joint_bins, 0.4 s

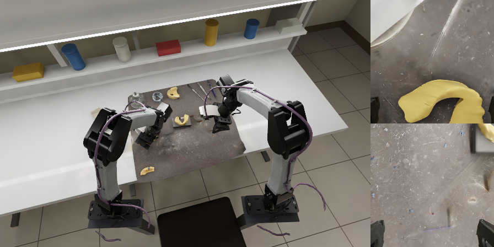R joints 21 112 86 -58 -24 -74, 338 -104 111, -6 41 -91, 99 11 -2, 76. L joints -29 114 67 -44 -25 -92, 328 208 28, 19 37 -91, 89 -45 0, 89. Camera -146 23 908, 52 0 -85, -3 -100 -1

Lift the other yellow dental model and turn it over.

128 128 128 128 128 128 218 128 128 128 128 128 128 255
